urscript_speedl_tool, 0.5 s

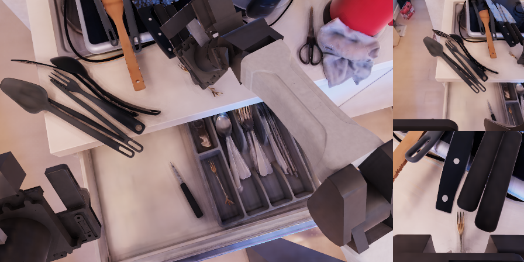R 8 601 282, -44 84 31, 67 8 74, 21. L -185 397 1, -21 70 68, 96 0 29, 74. Camera 792, 0 97 25, 100 0 0

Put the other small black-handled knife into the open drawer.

speedl(in_tool([0.005, -0.001, -0.010, 0.00, 0.00, 0.00]), a=5) # right
rq_move(184) # right
speedl(in_tool([0.001, 0.000, 0.000, 0.00, 0.00, 0.00]), a=5) # left
rq_move(0) # left
